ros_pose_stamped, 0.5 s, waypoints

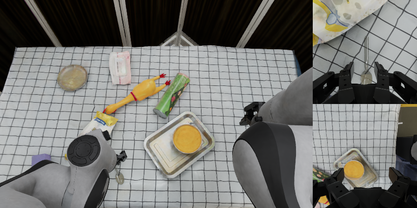R 333 -263 312, -1 0 -100, -100 1 1, 85. L 294 126 57, 1 1 -100, 44 -90 -1, 40. Camera 219 -26 830, 38 -1 -93, 1 -100 2
right_pose: {position: {x: 0.3334, y: -0.2629, z: 0.3123}, orientation: {x: 0.704, y: -0.710, z: -0.001, w: 0.005}}
right_gripper: {position: 0.0849}
left_pose: {position: {x: 0.2943, y: 0.1261, z: 0.0570}, orientation: {x: -0.974, y: -0.227, z: -0.004, w: 0.005}}
left_gripper: {position: 0.0399}

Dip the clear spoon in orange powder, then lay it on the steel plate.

left_pose: {position: {x: 0.2998, y: 0.1190, z: 0.0117}, orientation: {x: -0.973, y: -0.230, z: -0.001, w: 0.000}}
